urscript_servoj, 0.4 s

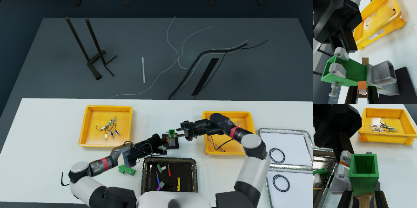R joints -89 -54 98 -68 2 -49 -29, 403 -48 187, -7 86 -50, 100 9 1, 25. L joints -42 59 -58 -106 9 -4 104, 358 27 172, 44 -83 -34, -69 -7 -72, 9. Camera 30 56 1309, 45 3 -89, 3 -100 -2
servoj([-1.5474, -0.9493, 1.7152, -1.1788, 0.0364, -0.8520, -0.5038]) # right
rq_move(117) # right
servoj([-0.7324, 1.0295, -1.0175, -1.8426, 0.1595, -0.0673, 1.8081]) # left
rq_move(204) # left

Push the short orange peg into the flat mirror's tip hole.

rq_move(110) # right
servoj([-0.7464, 1.0243, -1.0292, -1.8263, 0.1623, -0.0749, 1.8023]) # left
rq_move(255) # left
